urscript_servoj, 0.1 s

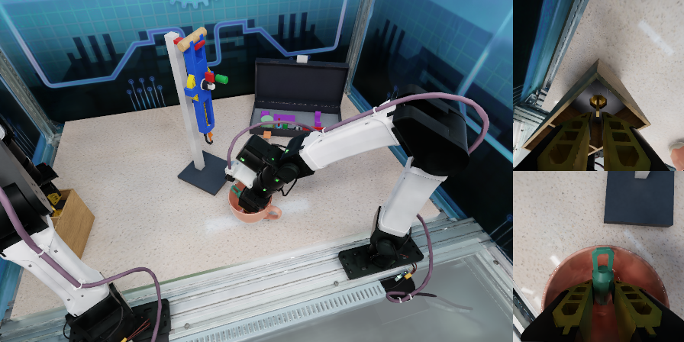R joints 52 91 48 -18 1 1, 225 -24 55, 31 37 -88, 77 -64 0, 23. L joints 26 99 81 -71 0 -8, 285 442 130, 1 1 -100, 55 -84 0, 13. Camera -225 73 694, 64 -17 -75, -26 -96 0
servoj([0.9090, 1.5856, 0.8337, -0.3146, 0.0182, 0.0216]) # right
rq_move(193) # right
servoj([0.4524, 1.7288, 1.4195, -1.2474, 0.0074, -0.1361]) # left
rq_move(219) # left

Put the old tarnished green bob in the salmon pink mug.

servoj([0.9090, 1.5856, 0.8337, -0.3146, 0.0182, 0.0235]) # right
rq_move(159) # right
servoj([0.4528, 1.7265, 1.4128, -1.2426, 0.0124, -0.1343]) # left
rq_move(218) # left
